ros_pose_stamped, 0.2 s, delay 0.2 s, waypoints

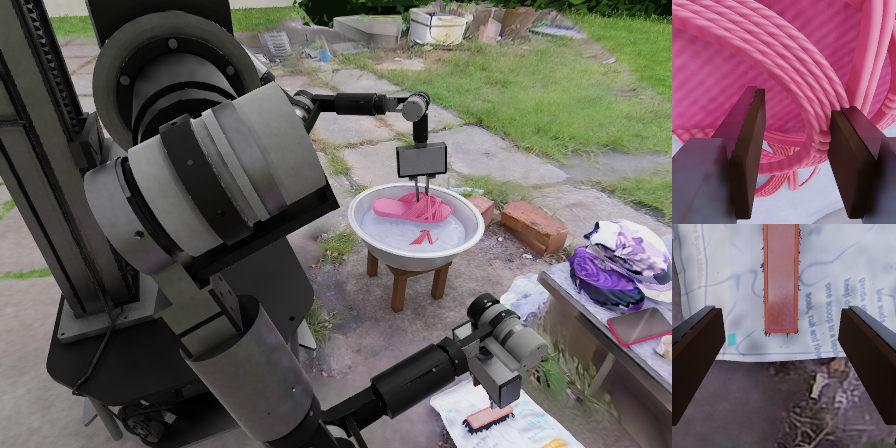R 539 -415 175, 26 0 -96, 0 -100 0, 49. L 710 134 316, 7 -15 -99, 90 -41 13, 21. Base. Camera 57 -758 950, 31 76 -56, 93 -38 0
right_pose: {position: {x: 0.5392, y: -0.4148, z: 0.1752}, orientation: {x: -0.991, y: 0.000, z: -0.133, w: 0.001}}
right_gripper: {position: 0.0489}
left_pose: {position: {x: 0.7098, y: 0.1339, z: 0.3163}, orientation: {x: 0.839, y: 0.538, z: -0.010, w: 0.081}}
left_gripper: {position: 0.0206}
base: {forward: 0.0000, left: 0.0000, turn_left: 0.000}

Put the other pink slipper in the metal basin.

right_pose: {position: {x: 0.5389, y: -0.4147, z: 0.1754}, orientation: {x: -0.991, y: -0.002, z: -0.131, w: 0.001}}
right_gripper: {position: 0.0486}
left_pose: {position: {x: 0.7089, y: 0.1338, z: 0.2695}, orientation: {x: 0.840, y: 0.537, z: -0.012, w: 0.080}}
left_gripper: {position: 0.0000}
base: {forward: 0.0000, left: 0.0000, turn_left: 0.001}
